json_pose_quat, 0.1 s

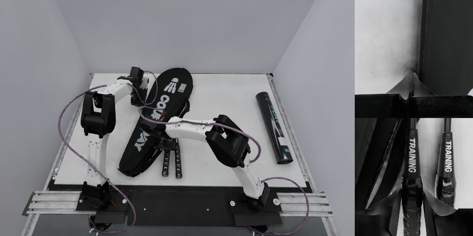R 237 51 23, 36 -4 -93, -2 -100 4, 26. L 491 203 20, 38 -9 -92, -17 -99 2, 0. Camera -163 -7 854, 57 1 -82, 1 -100 -1
{"right": {"position": [0.237, 0.051, 0.023], "rotation": [0.020, 0.983, -0.007, 0.183], "gripper": 0.026}, "left": {"position": [0.491, 0.203, 0.020], "rotation": [0.028, 0.977, -0.080, 0.198], "gripper": 0.000}}

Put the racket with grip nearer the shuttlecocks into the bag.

{"right": {"position": [0.239, 0.054, 0.024], "rotation": [0.012, 0.983, -0.003, 0.184], "gripper": 0.000}, "left": {"rotation": [0.028, 0.976, -0.080, 0.198]}}
